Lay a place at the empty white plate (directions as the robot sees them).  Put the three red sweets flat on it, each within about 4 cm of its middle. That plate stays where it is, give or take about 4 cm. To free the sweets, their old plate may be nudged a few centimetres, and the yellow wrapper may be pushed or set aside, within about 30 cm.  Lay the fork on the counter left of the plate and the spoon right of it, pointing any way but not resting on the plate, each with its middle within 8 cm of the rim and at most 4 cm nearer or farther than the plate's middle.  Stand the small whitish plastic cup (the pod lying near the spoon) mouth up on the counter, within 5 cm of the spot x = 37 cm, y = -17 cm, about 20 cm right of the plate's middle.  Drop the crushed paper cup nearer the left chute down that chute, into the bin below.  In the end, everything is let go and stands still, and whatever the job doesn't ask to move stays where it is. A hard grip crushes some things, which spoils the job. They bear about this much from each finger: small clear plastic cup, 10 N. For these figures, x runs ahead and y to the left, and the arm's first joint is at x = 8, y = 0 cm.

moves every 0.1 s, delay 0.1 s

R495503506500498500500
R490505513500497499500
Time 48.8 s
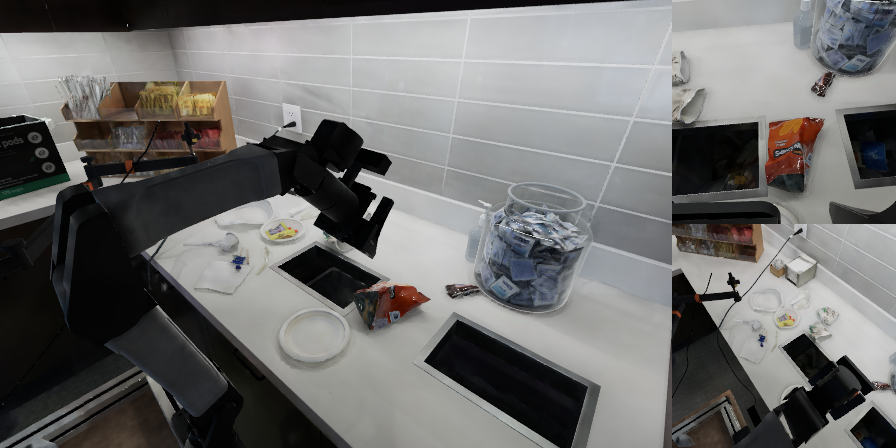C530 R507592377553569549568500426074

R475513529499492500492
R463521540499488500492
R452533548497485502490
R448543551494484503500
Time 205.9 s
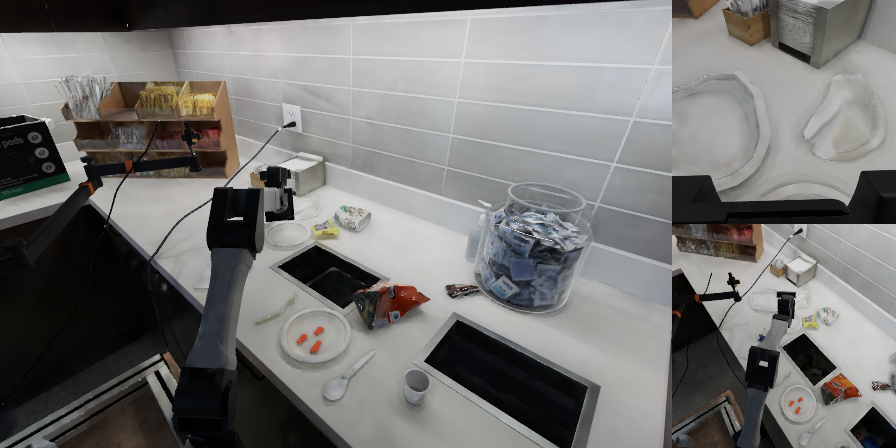C530 R452634486492549587599498510041

R496447476498500500516
R496470478495500500500
R496491484494499501505
R496501487494499501500
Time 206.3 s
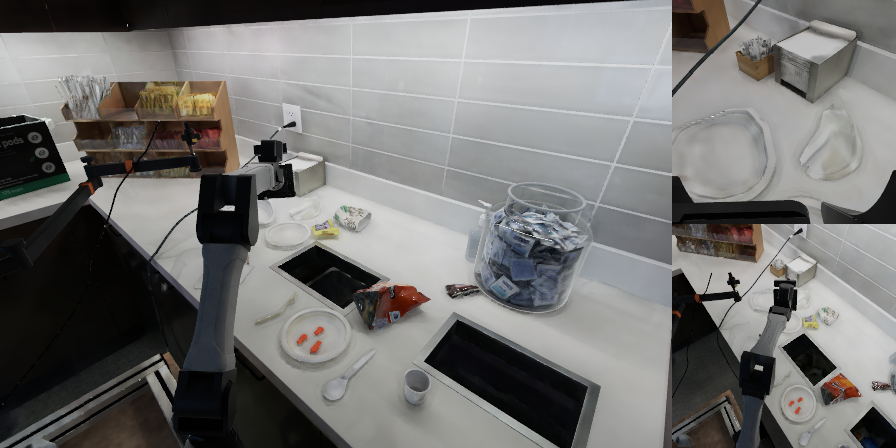C530 R452616483492545589599498510059

R496500489496499501500
R497497492
R497496492
R497496492
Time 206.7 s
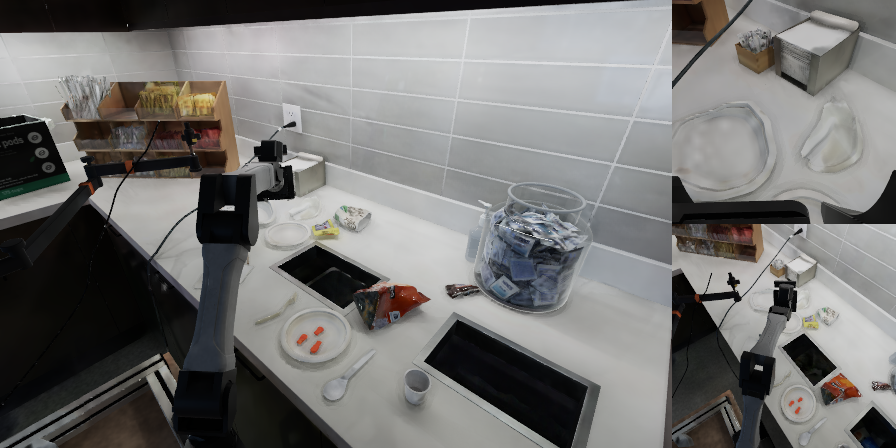C530 R452617481492548587599498510059

R497496493
R497496494
R497497495
R498501497
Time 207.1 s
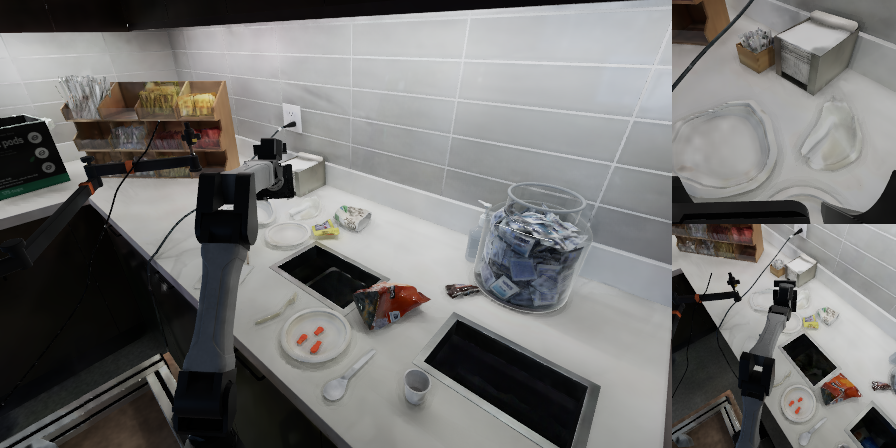C530 R452615480492548587599498510059

R498504498
R498505500
R498505500
R498503501
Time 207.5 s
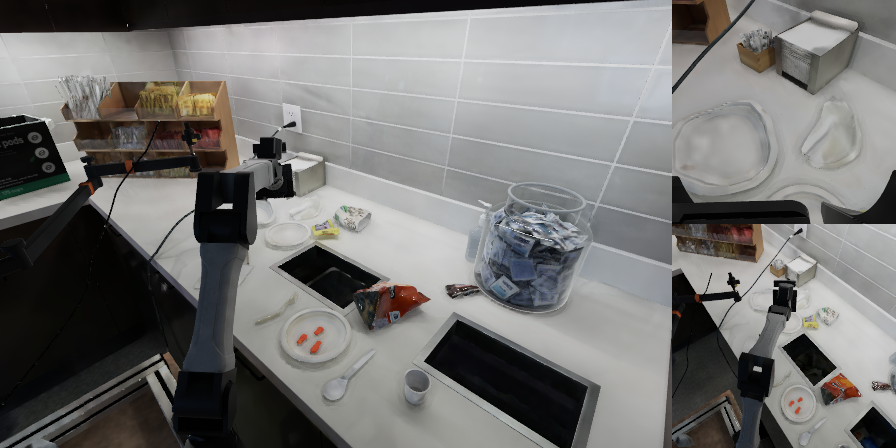C530 R452615479492549587599498510059

R499503501
R500503501
R500503501
R500503501
R500503501
R500503501
R500502501
R501502501
R501502501
R501502501
R501502501
R501508503500499499493
R502514506500498499493
R505530510500496499481
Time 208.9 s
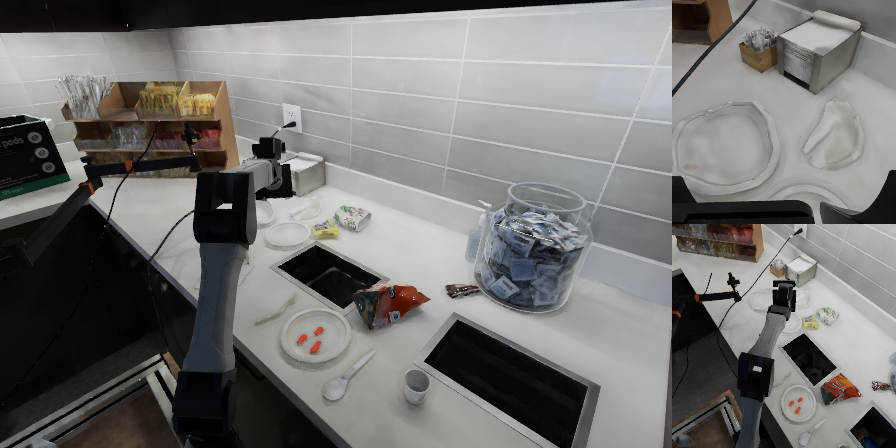C530 R451615479491549587599499511052

R507546513499495499490
R510562515498495498477
R513572514496495498495
R514567510495497498489
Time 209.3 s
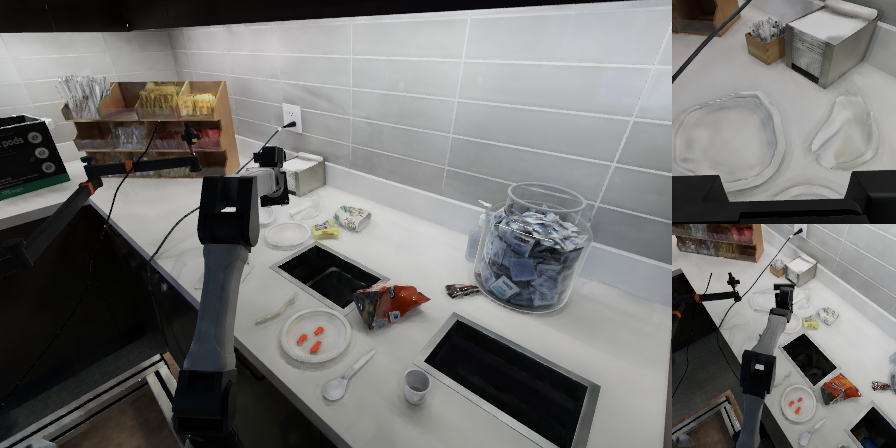C530 R450625481486550585599500516024

R512558507495498499506
R508540506
R505527507500499499500
R505518507
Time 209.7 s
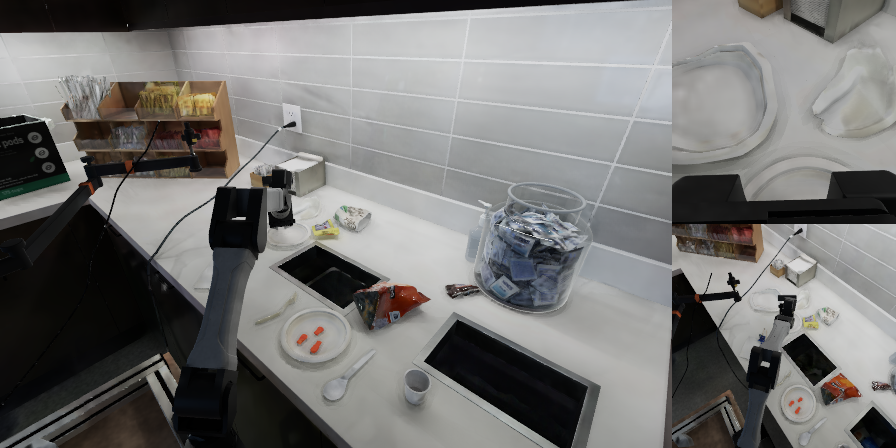C530 R452642480485558580598502518020

R505518507501500498500
R505517507
R506517506
R506513506
